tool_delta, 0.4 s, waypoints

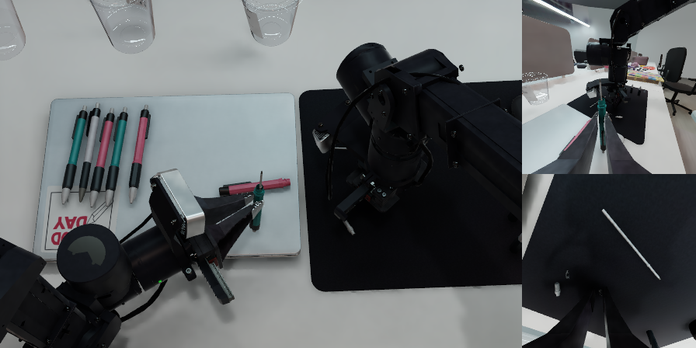R 135 834 377, 2 100 -1, 74 -1 67, 14. L -29 741 327, 86 -2 50, 50 -7 -86, 9. Camera 849, -2 90 44, 100 2 0

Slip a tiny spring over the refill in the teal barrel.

R501501503501501501486 L500500500500500500491
